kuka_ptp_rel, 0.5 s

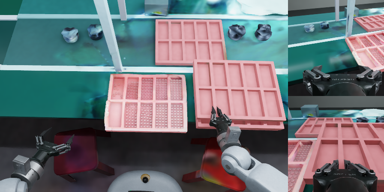R joints -78 17 -5 120 68 3 37, 453 -328 100, 85 0 -52, -1 -100 -1, 16. L joints 128 -72 -75 -136 -28 30 30, 308 348 181, 80 -20 -56, -25 -97 -2, 102. Camera 141 -18 1024, 37 3 -93, 3 -100 -2

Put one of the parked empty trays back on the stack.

R: PTP_REL {A1 -3.63, A2 -0.47, A3 -0.95, A4 -1.82, A5 -2.51, A6 4.33, A7 -0.84}
R: GRIP(40.4)
